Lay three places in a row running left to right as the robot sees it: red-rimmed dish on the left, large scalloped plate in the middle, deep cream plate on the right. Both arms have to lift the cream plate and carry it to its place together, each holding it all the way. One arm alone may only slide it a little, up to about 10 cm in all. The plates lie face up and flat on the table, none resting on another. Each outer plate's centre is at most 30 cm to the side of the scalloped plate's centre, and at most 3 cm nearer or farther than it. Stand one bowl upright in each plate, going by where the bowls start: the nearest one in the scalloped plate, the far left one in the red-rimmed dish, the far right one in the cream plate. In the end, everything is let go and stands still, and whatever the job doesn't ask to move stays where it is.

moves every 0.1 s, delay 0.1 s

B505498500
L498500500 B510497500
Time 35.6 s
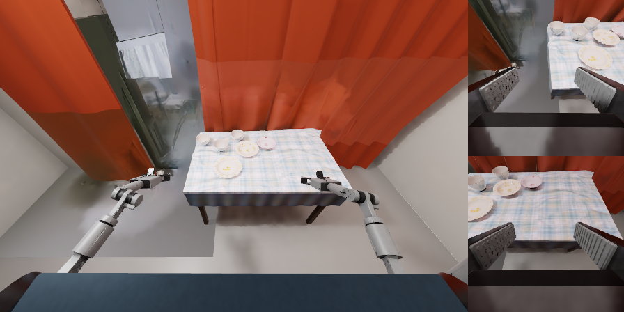C545 R602683392497566575600501503082e608630257 L391679391503564577600499497081e386630255 E500545

L497500500 B514495500
L497501500 B517494500
L498500500 B517493500
L498500500 B517493500
B517493500
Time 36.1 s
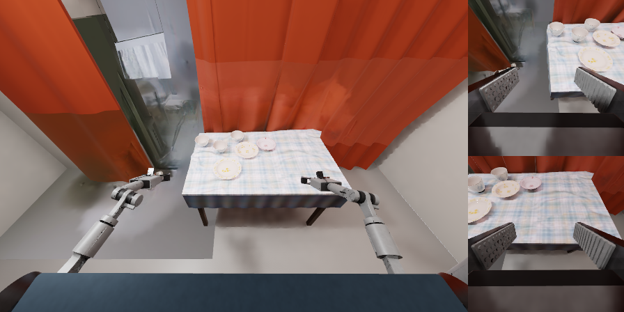C546 R603688384499566575600500501082e606636248 L392685388505564577600499495081e383635252 E500545

B517494500
B517494500
B517494500
B517493500
B517493500
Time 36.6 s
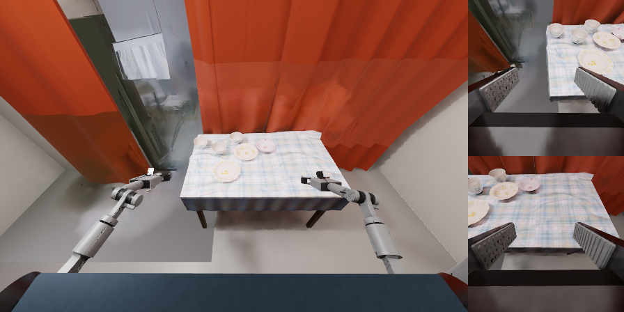C545 R605679390499566575600500501082e609627254 L394675393504564577600499495081e386626257 E500545

B517493500
B517493500
B517494500
B518494500
B518494500
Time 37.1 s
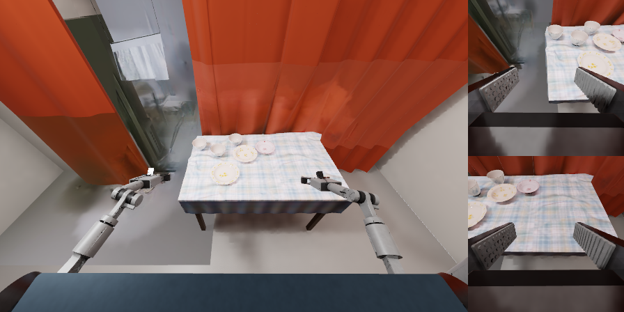C546 R607684387499566575600500501082e611631252 L396680391504564577600499495081e388630254 E500545

B518493500
B517493500
B517493500
B517493500
B517494500
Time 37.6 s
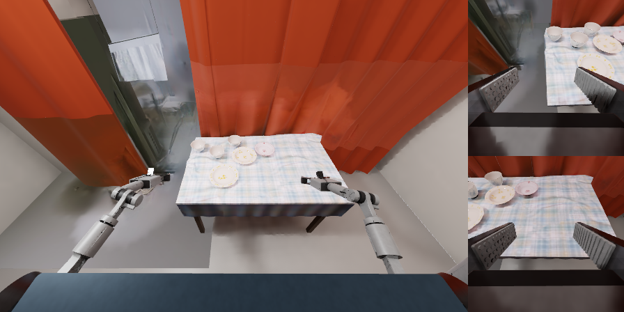C545 R607684388498566575600500502082e612632252 L396680388503564577600499496081e389631252 E500545

B517494500
B517494500
B517493500
B517493500
B517493500
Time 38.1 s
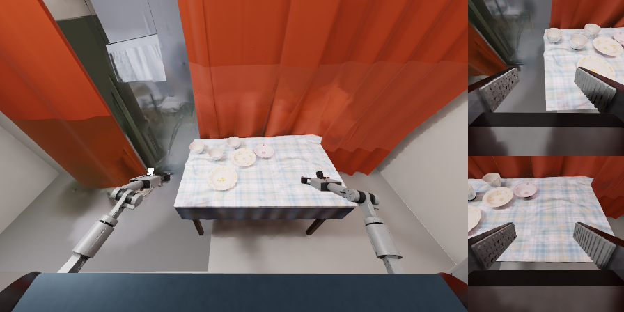C545 R606683391499566575600500501082e609630256 L395679395504564577600499495081e387630258 E500545

B517493500
B517493500
B517494500
B517494499
B517494499
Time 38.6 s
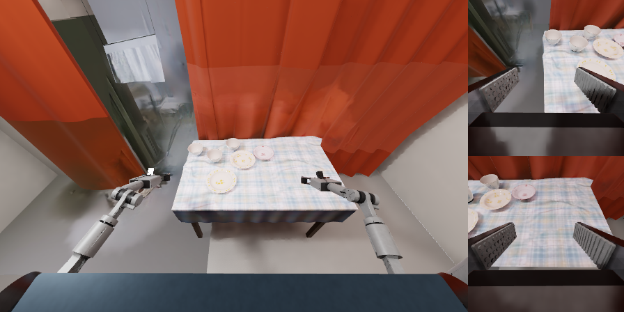C545 R607684392498566575600500502082e612631257 L396680393503564577600499497081e390631256 E500545

B517493500
B517493500
B517493500
B517493500
B518494500
